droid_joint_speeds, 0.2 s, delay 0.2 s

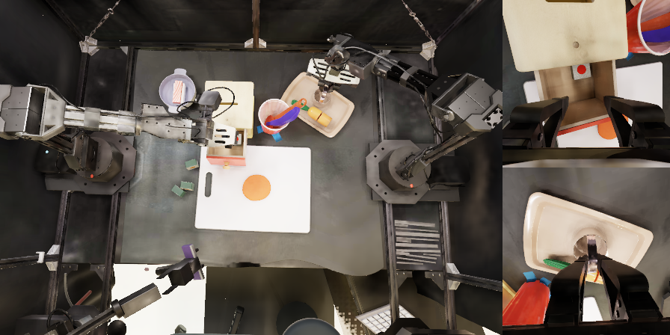R joints -48 4 25 1 60 56, 247 -232 78, 0 1 -100, -24 -97 -1, 10. L joints 2 -1 25 14 47 -90, 54 73 125, 18 -33 -93, -13 -94 31, 44. Camera -201 -18 1019, 20 1 -98, 3 -100 -1

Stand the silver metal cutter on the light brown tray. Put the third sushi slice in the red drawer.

[0.00, -0.01, 0.00, 0.00, 0.00, 0.00, 1.00, 0.00, -0.14, 0.05, -0.13, 0.17, 0.44, 0.26]
